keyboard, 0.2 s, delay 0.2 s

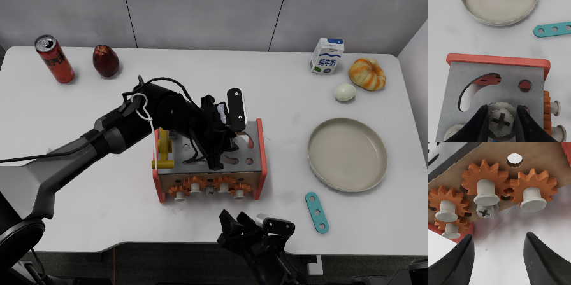R 62 735 159, -39 48 78, 80 60 4, 39. L 52 636 291, 56 82 10, 12 4 -99, 20. Camera 851, 2 91 41, 100 -3 0

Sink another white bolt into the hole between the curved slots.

R> x1 L> x20
